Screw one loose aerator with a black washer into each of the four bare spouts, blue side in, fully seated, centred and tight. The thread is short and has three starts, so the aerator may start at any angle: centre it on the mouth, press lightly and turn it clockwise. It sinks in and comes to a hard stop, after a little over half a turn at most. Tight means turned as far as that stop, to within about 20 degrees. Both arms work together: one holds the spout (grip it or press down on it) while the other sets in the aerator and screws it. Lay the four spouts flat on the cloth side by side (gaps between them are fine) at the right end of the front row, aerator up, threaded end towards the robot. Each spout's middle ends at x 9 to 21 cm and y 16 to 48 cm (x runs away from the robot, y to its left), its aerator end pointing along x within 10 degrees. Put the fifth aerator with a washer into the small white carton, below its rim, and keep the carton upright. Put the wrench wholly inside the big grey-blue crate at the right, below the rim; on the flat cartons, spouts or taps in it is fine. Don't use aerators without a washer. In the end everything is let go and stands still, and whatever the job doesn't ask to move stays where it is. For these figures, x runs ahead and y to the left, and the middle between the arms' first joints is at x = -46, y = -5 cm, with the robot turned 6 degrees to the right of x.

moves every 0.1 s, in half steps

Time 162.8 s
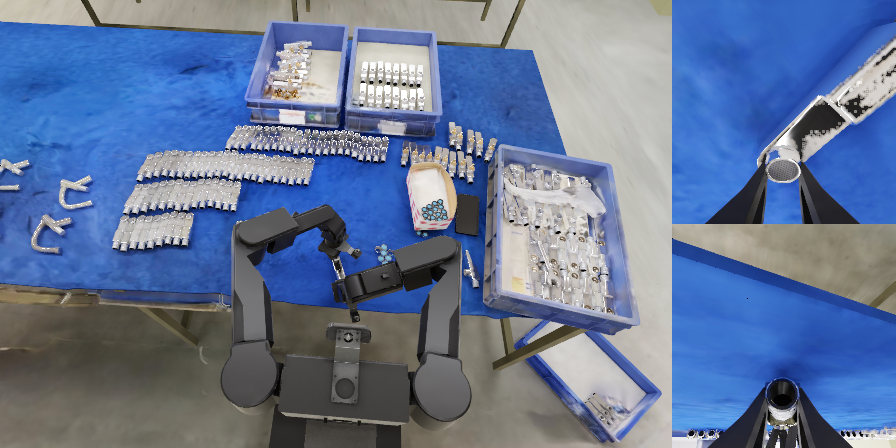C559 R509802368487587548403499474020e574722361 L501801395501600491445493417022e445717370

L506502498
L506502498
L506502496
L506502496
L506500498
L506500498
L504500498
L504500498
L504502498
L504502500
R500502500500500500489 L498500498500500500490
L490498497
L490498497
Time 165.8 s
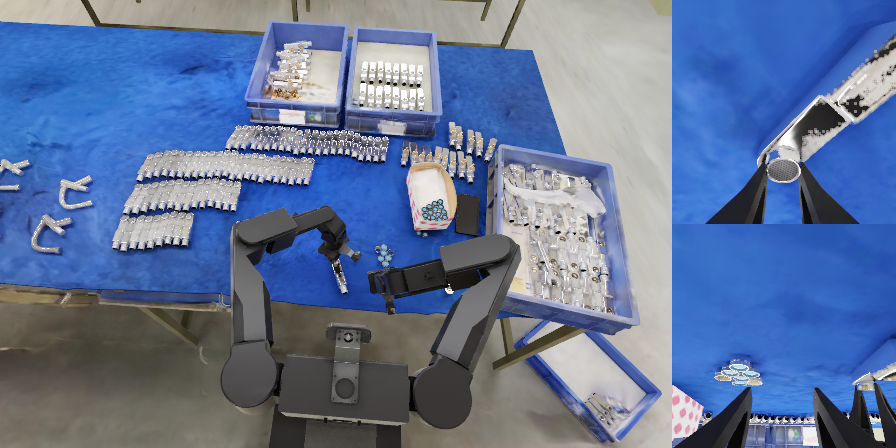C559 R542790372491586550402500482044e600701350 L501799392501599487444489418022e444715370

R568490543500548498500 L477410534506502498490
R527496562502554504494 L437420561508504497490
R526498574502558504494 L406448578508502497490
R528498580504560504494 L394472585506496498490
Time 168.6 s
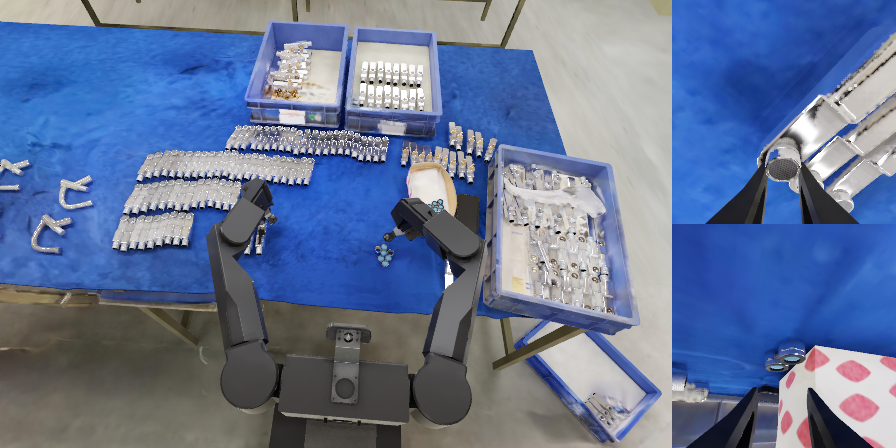C559 R580794418551584519467499594035e585712358 L433796428499599486426490433022e434712368

R470506498500494500500 L495478518508498501490
R470506496498492500500 L499478516506500500490
R468508497498492502500 L501476518506498498490
R468508499498492502500 L499476518506498500490
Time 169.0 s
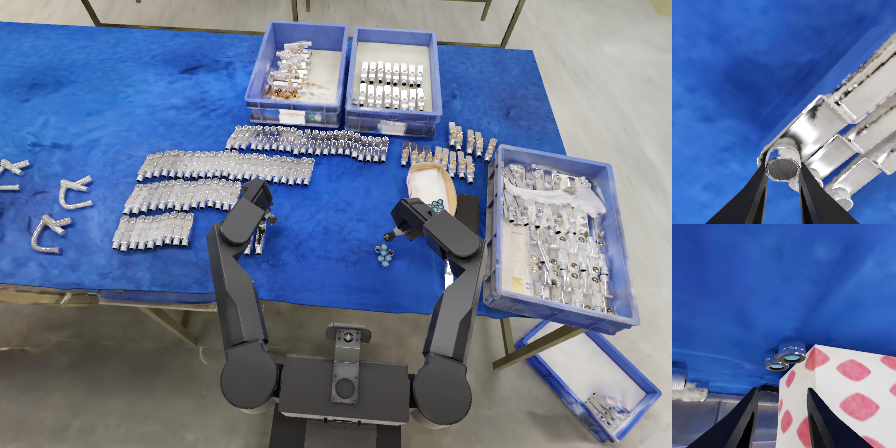C559 R580794418551584519467499594035e585712358 L433796428499599487427490433022e434712368

R468506497498492502500 L499478518506500500490
R470506498500492500500 L497478518506500500490
R468506497500494500500 L495478518506498500490
R470506496498494500500 L495478518508498499490
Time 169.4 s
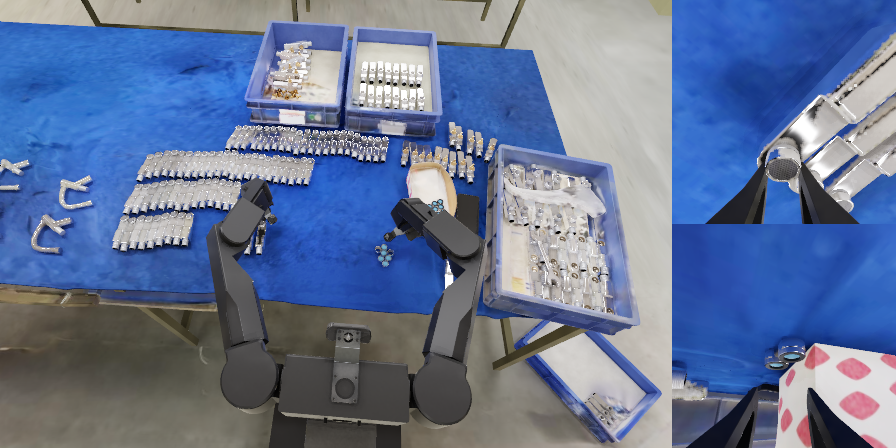C559 R580794418552583519467499594035e585712358 L433796428500599486426490433022e434712368

R468508497498492504500 L493478519508498501490
R468508499498492502500 L499478516506498500490
R470506496498492500500 L499478516506498500490
R468506497498492500500 L499478518506498500490
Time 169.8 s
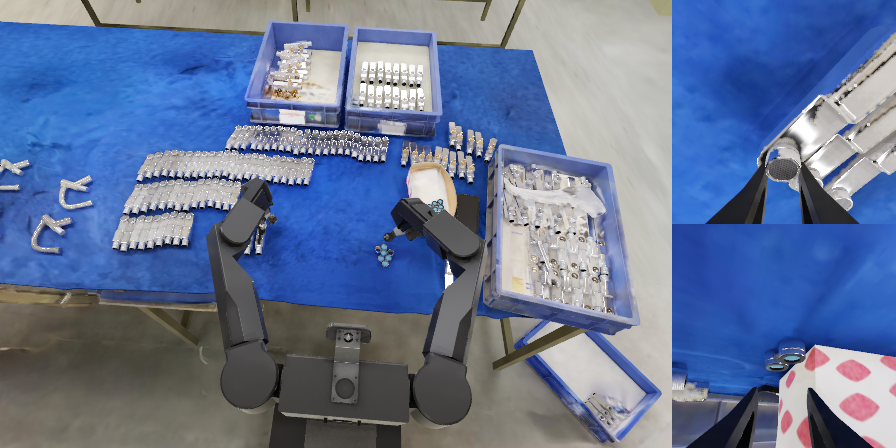C559 R580794418551584519467499594035e585712358 L433796428499599487427490433022e434712368

R468506499498492502500 L499478518506500500490
R464514499496482506495 L499478516506500500490
R464520501495472508495 L495478516506498500490
R461524495493468511495 L497478518506498500490
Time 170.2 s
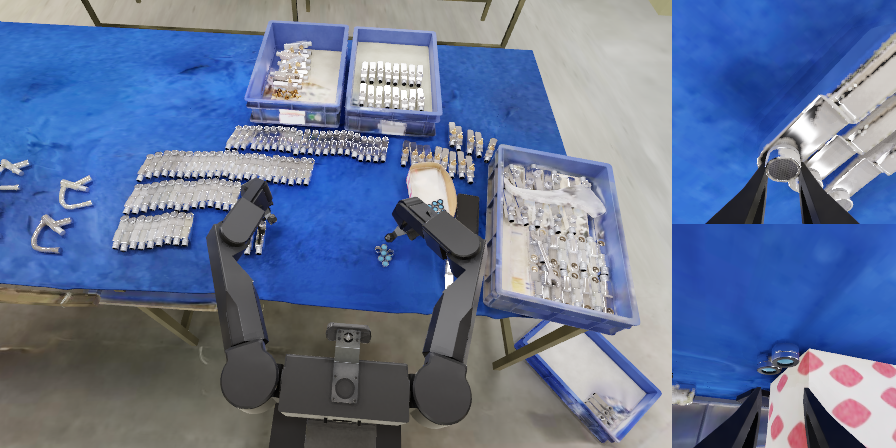C559 R580796420547585523458499591030e586712358 L433796428499599486427490433022e434712368

R461526491493468511500 L499478518508500499490
R467526489493468511500 L495478518508498501490
R467524491493468511500 L499478516506498500490
R467518491493474507500 L499476518506498498490
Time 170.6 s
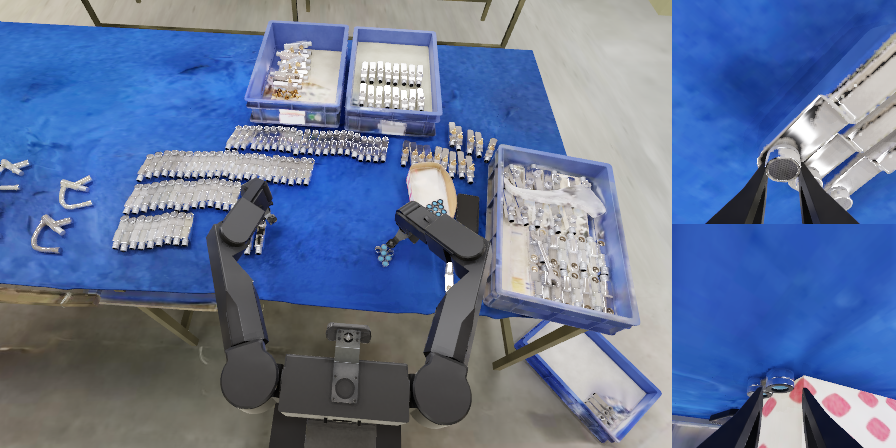C559 R578800419537589526444499583028e588712357 L432796428499599487427490433022e434712368

R471512492496480504500 L499478518506500500490
R471506494498486502500 L499478516506500500490
R473502494498492500500 L499478516506500500490
R474498498500492500500 L499478518506500500490
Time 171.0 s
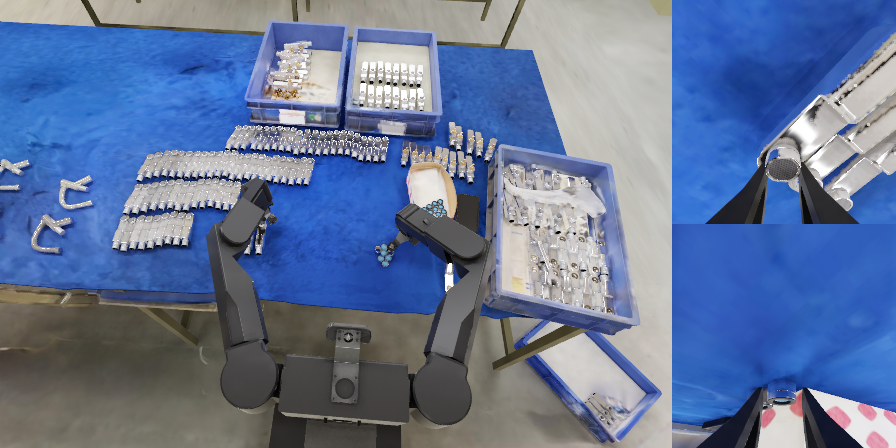C559 R578802418535590526440500580028e588712357 L433796428499599486427490433022e434712368

R472498498500492502500e498504500 L499478518508498499490
R472500498500492502500 L497478518508498499490
R470502496500494504500 L501478516
R472502496498492502500 L499478516
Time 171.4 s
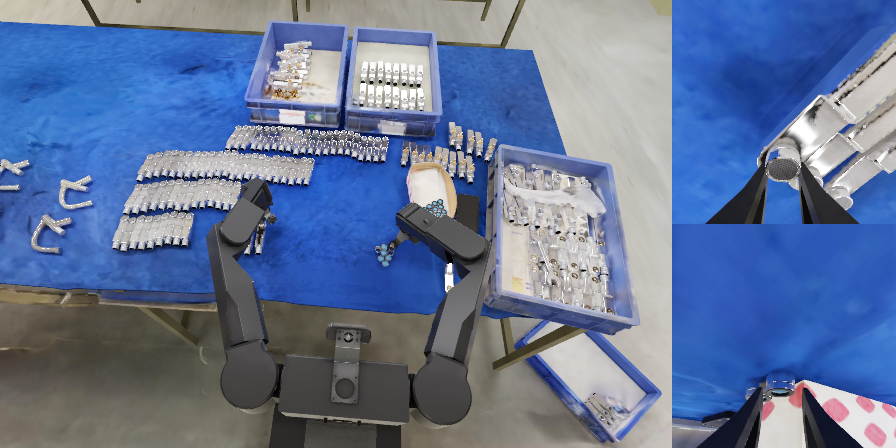C559 R578800419535590527440499580028e589712357 L432796428498599487427490433022e434712368

R470502496498492502500 L499476518506498500490
R474502496500492500500 L499476518
R472504496500492502500 L499478518506500500490
R469504494498492502500 L497478516506500500490
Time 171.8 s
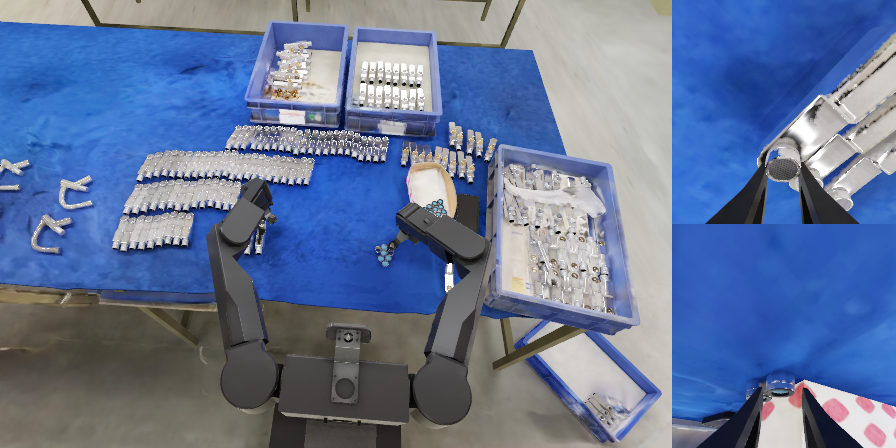C559 R578800419535590527440499580028e589712357 L433796428499599487427490433022e434712368

R471502494498492502500 L497478516506498500490
R472502496498492502500 L499478516506498500490
R474504496498492502500 L501486518506500500490
R476502496500492500500 L500496520506500500490
R476502496500494500500 L498502520506498500490
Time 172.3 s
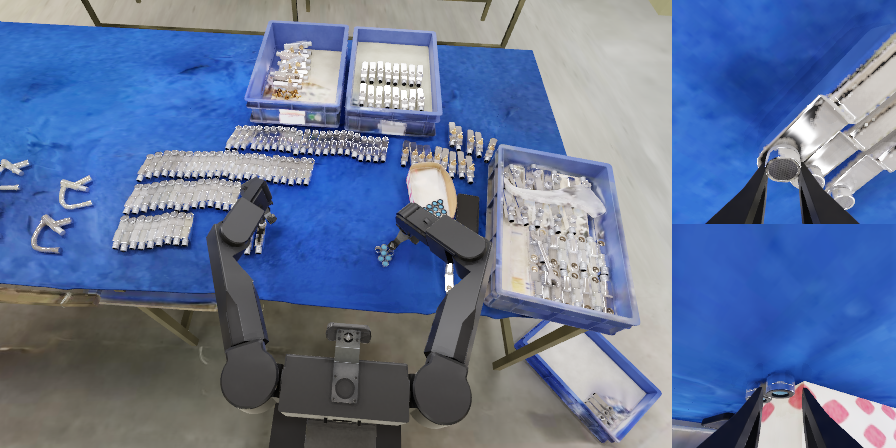C559 R578801419535590527440499580028e589712357 L432796429499599487427491433022e434713368

R476504496498494502500 L500506520506498502490e500522502
R476504496498492502500 L503508518506498502490e498524500
R478502496500492502500 L517508515505494492490
R480502496500494502500 L505496516506496496490
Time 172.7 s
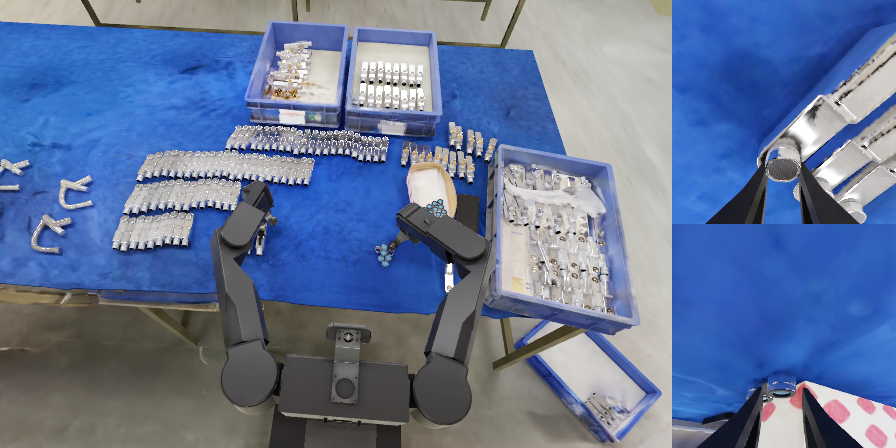C559 R579801419535590527440499580028e589712357 L432800429498599487427490433022e434718368

R477504494498494502500 L502490520506498498490
R474504496498492502500 L503486518506498500490
R474502498500492502500 L503484518506498500490
R476502498500492500500 L505484516506500500514
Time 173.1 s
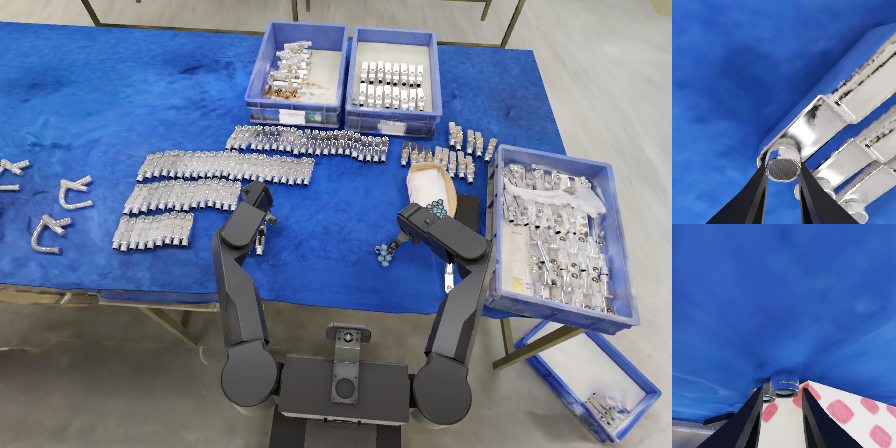C559 R579801419535590526440499580028e590712356 L432800430498599488427491432023e434718369

R478502496498492500500 L503486516506500500512
R478502496498492500500 L505484514504500498509
R478502496500492500500e502508500 L505486514
R478502498500492502500e502508500 L503478516
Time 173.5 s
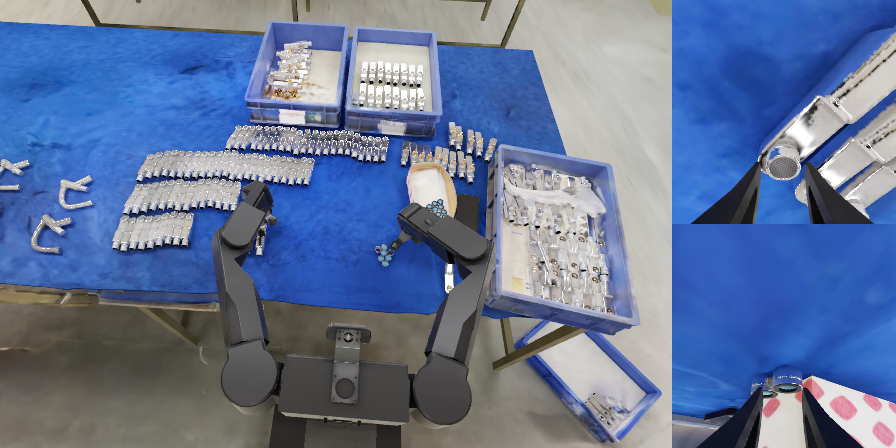C559 R580800419536589527440500580028e590712356 L432800430499599488427491433032e434718368

R474504496498494506500 L501468516506498500500e494488498
R473506494498492502500 L501456516506498500500e488478497
R471506494498492500500 L507448513506498496500
R474506496498492500500 L501440514
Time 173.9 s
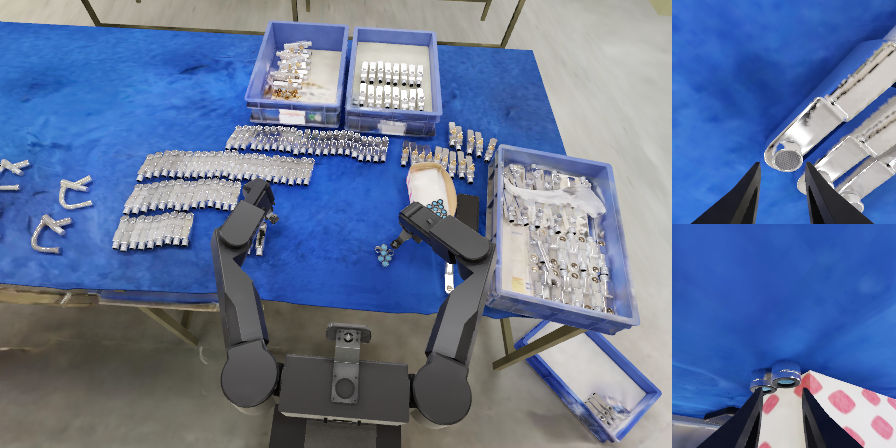C559 R580799419535590527440499580028e591712356 L434796430499599487427491432032e433716368

R472506496500492502500 L493434517506500500500
R472506496500492502500 L493452517506500502500
R471508494498492502500 L493472513506500502500
R471508492498492502500 L495486508
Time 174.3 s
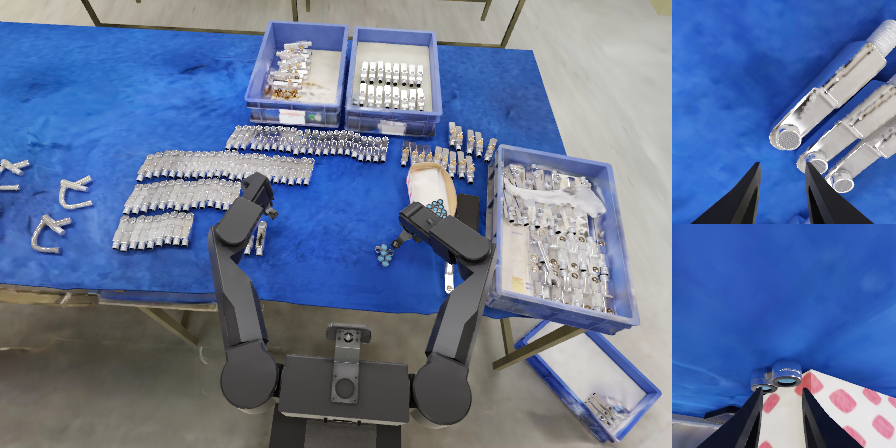C559 R581799419535589527440499580028e591712356 L434791431500599488427492432032e432713368

R469506494498492502500 L493486509
R469508494498492502500 L493484511
R471506494498492500500 L493484511
R469506494498492502500 L493484511
R470506496498492502500 L493484511
R470506496498492502500 L493484511
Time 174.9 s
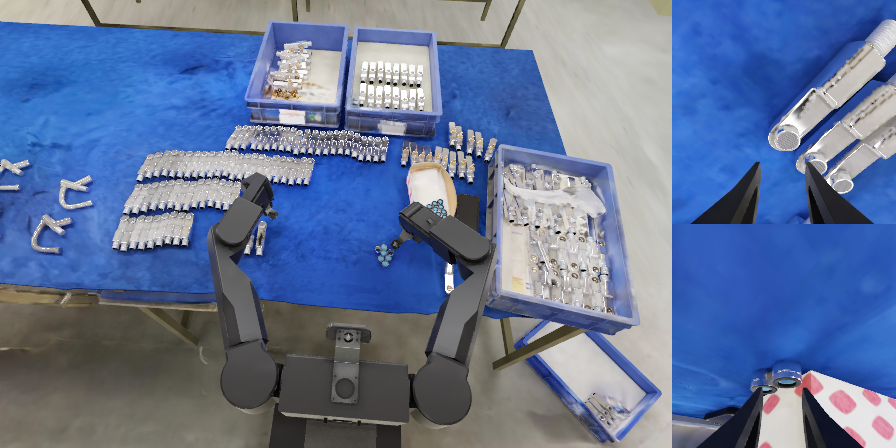C559 R581799419535590527440499580028e591712356 L434791430499599488427492432032e432712368

R470506496500492502500 L495484510
R472504496500492500500 L495488508
R471506494498492502500 L496494504
R469508494498492502500 L498496504
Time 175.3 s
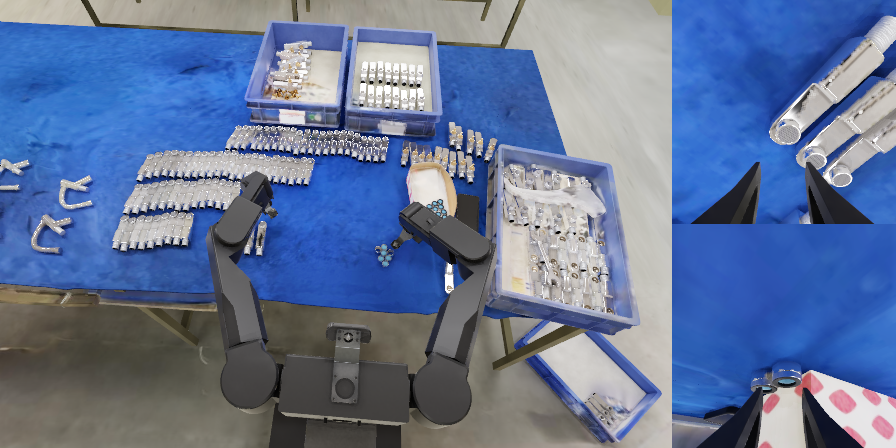C559 R581799419535590527440499580028e591712356 L434789431499599489427492432032e432712368

R471506494498492500500 L496496504
R469506494498492502500 L496496504
R470506496498492502500 L500498502
R470506496498492502500 L500498504
R470506496500492502500 L498496502
R472504496500492500500 L498496502
R471506494498492502500 L498496502
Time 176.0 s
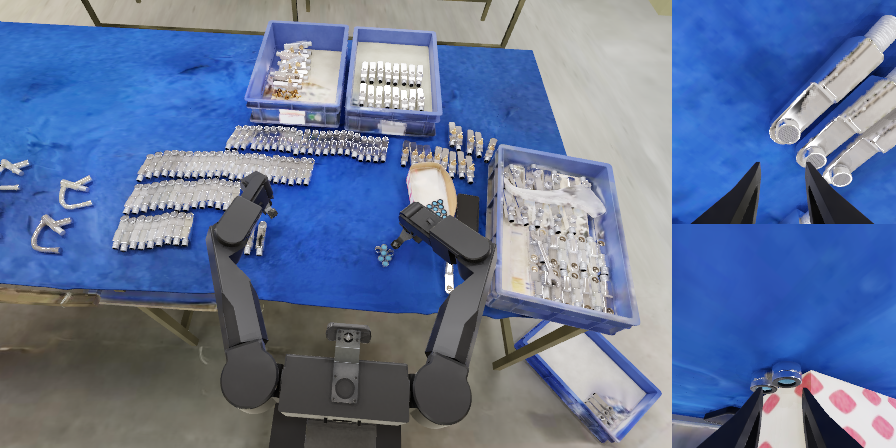C559 R581799419535590527440499580028e591712356 L434789431499599489427492432032e432712368

R469508494498492502500 L496496504
R471506494498492500500 L496496504
R469506494498492502500 L498496504
R470506496498492502500
R470506496498492502500
R472504496500492500500
R472504496500492500500
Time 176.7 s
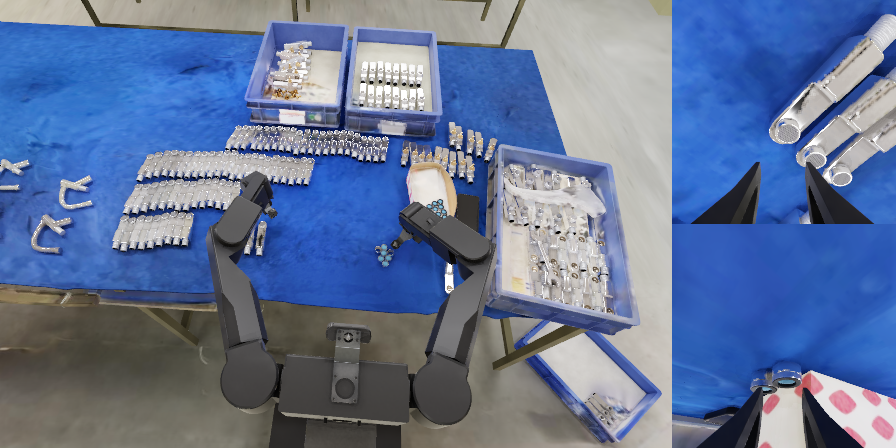C559 R581799419535590527440499580028e591712356 L434789431499599489427492432032e432712368

R468506497498492502500
R469508494498492502500
R470506496498492502500
R469506494498492502500
